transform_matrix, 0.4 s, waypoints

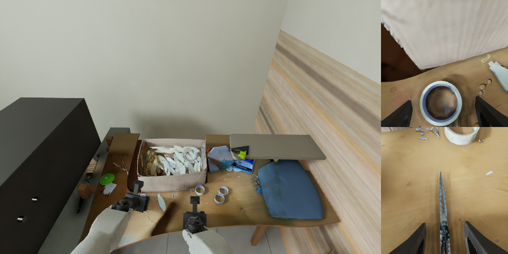R 614 32 22, 67 -3 -74, -4 -100 1, 41. L 701 303 27, 69 -17 -70, -24 -97 -1, 67. Base. Camera 155 59 916, 79 -1 -61, 0 -100 1
right matrix: 0.739 -0.036 0.673 0.614 -0.019 -0.999 -0.032 0.032 0.674 0.011 -0.739 0.022; gripper: 0.041
left matrix: 0.682 -0.242 0.690 0.701 -0.177 -0.970 -0.165 0.303 0.710 -0.010 -0.704 0.027; gripper: 0.067
base: 0.000 0.000 0.000

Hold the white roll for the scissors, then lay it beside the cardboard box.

right matrix: 0.729 -0.039 0.683 0.588 -0.031 -0.999 -0.024 0.035 0.684 -0.004 -0.730 0.099; gripper: 0.060
left matrix: 0.666 -0.239 0.706 0.681 -0.169 -0.971 -0.169 0.317 0.726 -0.006 -0.687 0.111; gripper: 0.074
base: 0.000 0.000 -0.001
